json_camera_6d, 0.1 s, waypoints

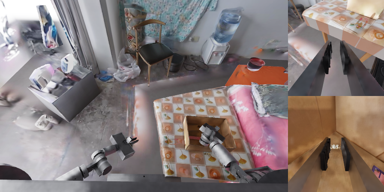R 580 264 1094, 66 -9 74, 64 60 -49, 18. L -57 312 970, 67 -4 74, 60 62 -51, 14. Base. Camera 1046, 0 -64 -77
{"right": {"position": [0.580, 0.264, 1.094], "rotation": [0.397, -0.798, -0.454, 0.637, 0.595, -0.490], "gripper": 0.018}, "left": {"position": [-0.057, 0.312, 0.970], "rotation": [0.437, -0.784, -0.441, 0.599, 0.619, -0.508], "gripper": 0.014}, "base": [0.000, 0.000, 0.000]}

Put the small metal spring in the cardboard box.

{"right": {"position": [0.579, 0.264, 1.094], "rotation": [0.396, -0.798, -0.454, 0.637, 0.595, -0.490], "gripper": 0.032}, "left": {"position": [-0.056, 0.312, 0.971], "rotation": [0.437, -0.784, -0.440, 0.598, 0.619, -0.509], "gripper": 0.014}, "base": [0.000, 0.000, 0.000]}
